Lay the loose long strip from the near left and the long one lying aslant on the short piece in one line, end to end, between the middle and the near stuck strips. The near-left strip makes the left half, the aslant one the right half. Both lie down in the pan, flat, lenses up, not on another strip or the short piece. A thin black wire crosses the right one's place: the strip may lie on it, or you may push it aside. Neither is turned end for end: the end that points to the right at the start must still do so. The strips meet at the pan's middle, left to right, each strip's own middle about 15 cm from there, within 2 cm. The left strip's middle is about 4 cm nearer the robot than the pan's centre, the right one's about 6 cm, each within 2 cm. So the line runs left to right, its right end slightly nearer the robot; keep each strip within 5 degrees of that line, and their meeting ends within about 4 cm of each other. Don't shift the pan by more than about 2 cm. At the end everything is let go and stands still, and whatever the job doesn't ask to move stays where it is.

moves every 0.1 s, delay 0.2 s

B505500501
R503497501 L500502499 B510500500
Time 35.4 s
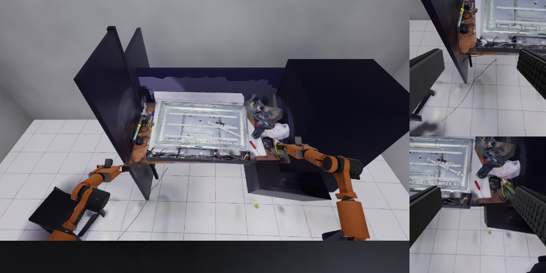C551 R600694392499567575600501500071e606654254 L400710374496568574600503502074e399656236 E500550

R502497501 L500502499 B515500500
R501498501 B518500500
R501498501 L500502499 B519500500
R501498501 L500502499 B520500500
B520500500
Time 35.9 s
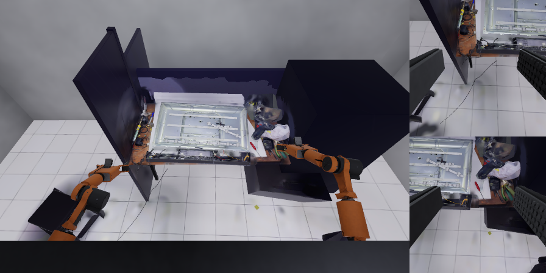C551 R600694392499567574600501500071e606654254 L400710374496568574600503502074e399656235 E500550

B520500500
B520500500
B520500500
B519500500
B519500500
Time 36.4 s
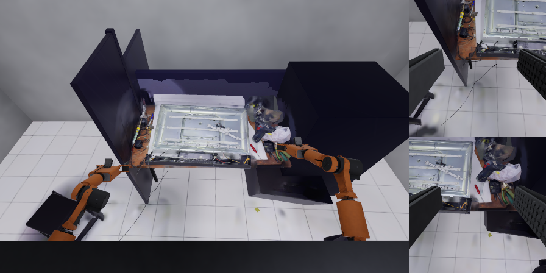C551 R600694392499567574600501500071e606654254 L400710374496568574600503502074e399656235 E500550

B519500500
B520500500
B520500500
B520500500
B520500500
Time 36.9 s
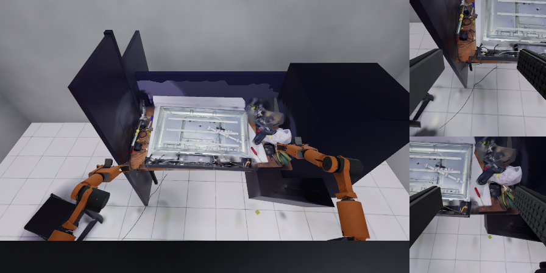C551 R600694392499567574600501500071e606654254 L400710374496568574600503502074e399656235 E500550

B520500500
B520500500
B519500500
B519500500
B519500500
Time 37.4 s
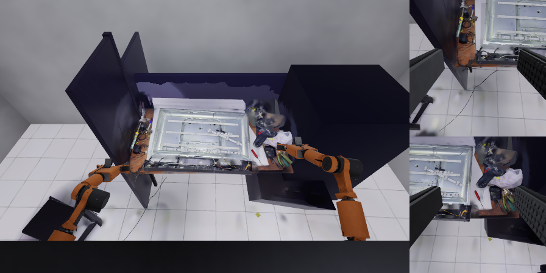C551 R600694392499567574600501500071e606654254 L400710374496568574600503502074e399656235 E500550

B520500500
B520500500
B520500500
B520500500
B520500500
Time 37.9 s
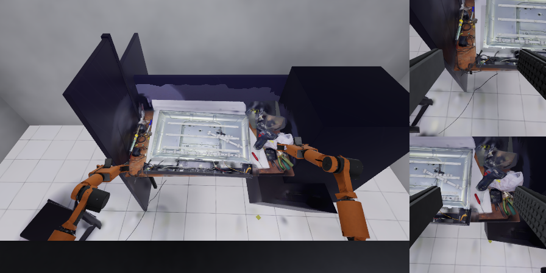C551 R600694392499567574600501500071e606654254 L400710374496568574600503502074e399656235 E500550

B520500500
B519500500
B519500500
B519500500
B520500500
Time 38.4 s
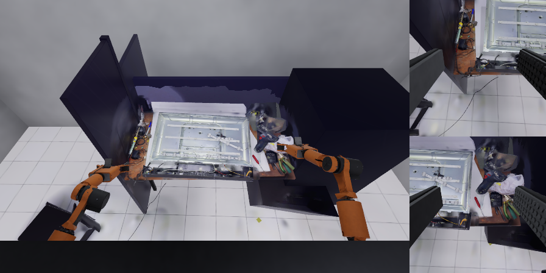C551 R600694392499567574600501500071e606654254 L400710374496568574600503502074e399656235 E500550

B520500500
B520500500
B520500500
B519500500
B519500500
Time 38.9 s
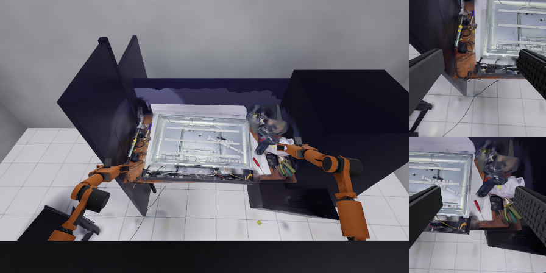C551 R600694392499567574600501500071e606654254 L400710374496568574600503502074e399656235 E500550

B519500500
B520500500
B520500500
B520500500
B520500500
